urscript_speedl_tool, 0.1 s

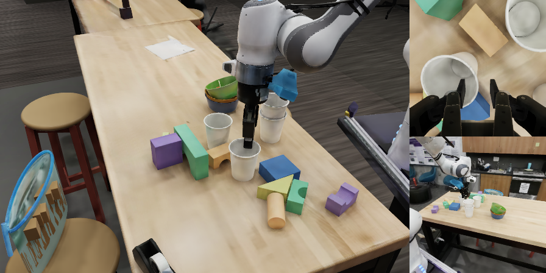R 112 568 765, -1 99 -12, 20 12 97, 38. Camera 653, 0 59 81, 100 0 0

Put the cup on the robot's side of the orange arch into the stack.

speedl(in_tool([0.000, 0.000, 0.000, 0.00, 0.00, 0.00]), a=5)
rq_move(183)
